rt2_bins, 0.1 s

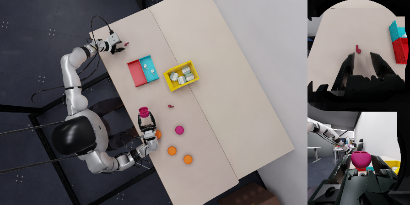R 257 -26 153, 15 95 26, 99 -17 3, 49. L 291 392 38, 75 0 -66, 2 -100 1, 40. Camera 290 -60 1077, 3 8 -100, 92 -40 0

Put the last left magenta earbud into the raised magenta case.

0 128 128 128 128 128 128 237 130 127 130 128 126 127 130
